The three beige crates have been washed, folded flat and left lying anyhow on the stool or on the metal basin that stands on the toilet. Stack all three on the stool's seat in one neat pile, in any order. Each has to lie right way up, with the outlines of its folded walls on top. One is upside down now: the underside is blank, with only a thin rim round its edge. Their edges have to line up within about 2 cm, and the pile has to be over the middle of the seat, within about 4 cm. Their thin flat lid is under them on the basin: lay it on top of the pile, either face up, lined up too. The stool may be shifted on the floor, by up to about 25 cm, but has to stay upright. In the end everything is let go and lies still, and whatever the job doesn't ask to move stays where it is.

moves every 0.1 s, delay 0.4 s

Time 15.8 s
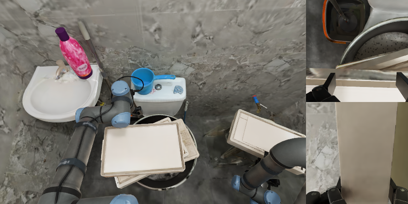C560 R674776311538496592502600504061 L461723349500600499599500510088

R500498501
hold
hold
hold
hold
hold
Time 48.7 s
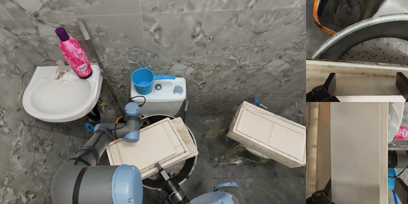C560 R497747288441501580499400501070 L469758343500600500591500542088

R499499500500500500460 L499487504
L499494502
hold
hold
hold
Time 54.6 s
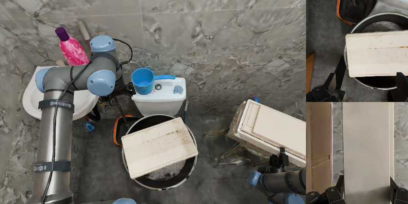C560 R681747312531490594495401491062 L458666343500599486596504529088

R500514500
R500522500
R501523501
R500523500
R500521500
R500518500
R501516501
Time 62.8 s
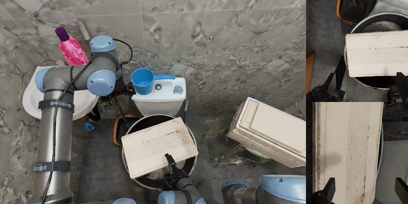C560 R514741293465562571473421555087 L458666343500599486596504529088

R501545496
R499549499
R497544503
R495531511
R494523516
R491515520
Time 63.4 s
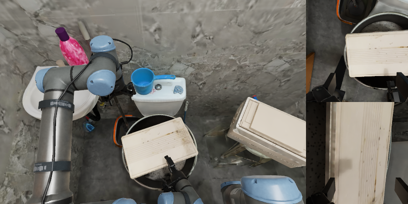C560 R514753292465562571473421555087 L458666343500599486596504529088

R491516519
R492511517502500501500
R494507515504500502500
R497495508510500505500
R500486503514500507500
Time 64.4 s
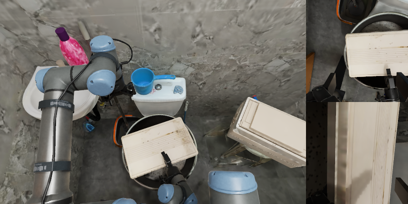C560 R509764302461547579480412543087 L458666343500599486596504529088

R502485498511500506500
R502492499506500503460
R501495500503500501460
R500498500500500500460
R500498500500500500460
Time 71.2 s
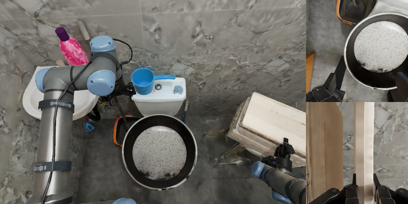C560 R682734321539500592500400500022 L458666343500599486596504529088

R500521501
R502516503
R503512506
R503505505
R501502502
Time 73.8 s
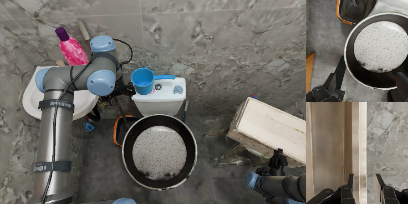C560 R677747308538499593499400499035 L458666343500599486596504529088

R508496522
R512500520
R510501517
R506502509
R502501504
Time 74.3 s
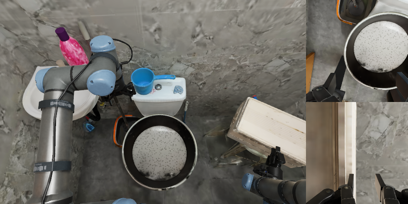C560 R673741313538499593499400499035 L458666343500599486596504529088

hold
hold
R497497493500500501514
R494493486500500501514
R489486473500500501539
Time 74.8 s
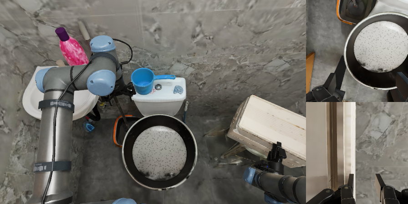C560 R676741317538499593499400499035 L458666343500599486596504529088

R486482466500500500527
R487483468500500500537
R490487477500500500524
R495494489500500500511
R498497495
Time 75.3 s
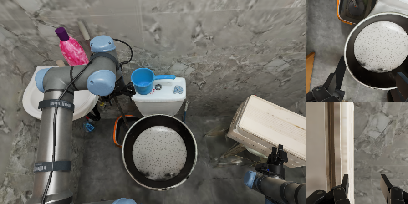C560 R673738311538500593500400499057 L458666343500599486596504529088

hold
hold
hold
hold
hold
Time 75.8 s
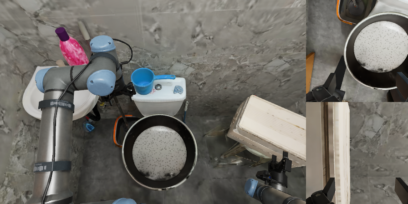C560 R670734303538499593500400499087 L458666343500599486596504529088

hold
hold
hold
hold
hold
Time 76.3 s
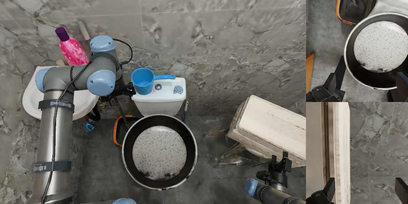C560 R670734303538499593500400499087 L458666343500599486596504529088

hold
hold
hold
hold
hold
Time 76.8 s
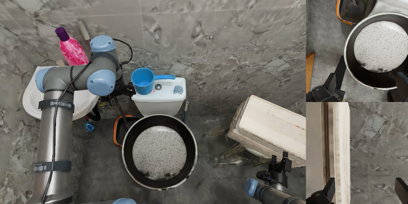C560 R670734303538499593500400499087 L458666343500599486596504529088

done
